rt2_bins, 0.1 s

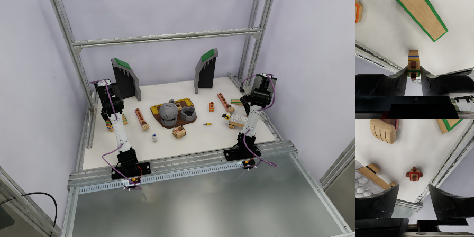R 257 -463 74, 25 12 -96, 42 -91 0, 83. L 331 417 63, -4 -1 -100, -52 -86 3, 31. Camera -687 178 999, 72 -13 -69, -18 -98 0

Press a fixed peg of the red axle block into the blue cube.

0 128 128 128 128 128 128 0 128 128 128 128 128 128 255
